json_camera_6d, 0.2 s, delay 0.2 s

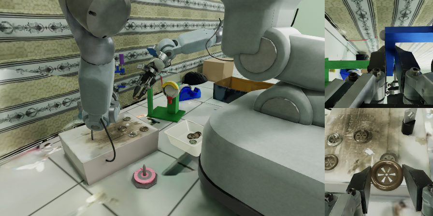R -119 -56 899, -48 84 -25, -75 -24 62, 36. L -207 -98 885, -1 -40 92, 1 -92 -40, 10. Camera 518, 0 -92 -40
{"right": {"position": [-0.119, -0.056, 0.899], "rotation": [-0.456, -0.486, -0.746, -0.749, -0.244, 0.616], "gripper": 0.036}, "left": {"position": [-0.207, -0.098, 0.885], "rotation": [-1.000, -0.003, -0.008, 0.006, -0.917, -0.399], "gripper": 0.010}}

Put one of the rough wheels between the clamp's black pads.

{"right": {"position": [-0.147, -0.146, 0.928], "rotation": [-0.299, -0.471, -0.830, -0.892, -0.170, 0.418], "gripper": 0.025}, "left": {"position": [-0.207, -0.098, 0.885], "rotation": [-1.000, -0.003, -0.008, 0.006, -0.917, -0.399], "gripper": 0.000}}
